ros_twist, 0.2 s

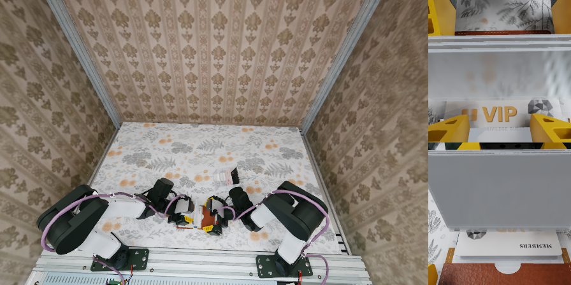R 166 -8 23, 0 90 -43, 100 0 0, 92. L 173 57 22, 0 -79 -61, -100 1 0, 42. Camera -116 -40 837, 65 1 -76, 3 -100 1

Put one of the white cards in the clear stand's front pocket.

right_twist: {linear: {x: 0.000, y: 0.000, z: 0.000}, angular: {x: 0.00, y: 0.00, z: 0.00}}
right_gripper: {position: 0.093}
left_twist: {linear: {x: 0.000, y: 0.000, z: 0.000}, angular: {x: 0.00, y: 0.00, z: 0.00}}
left_gripper: {position: 0.041}
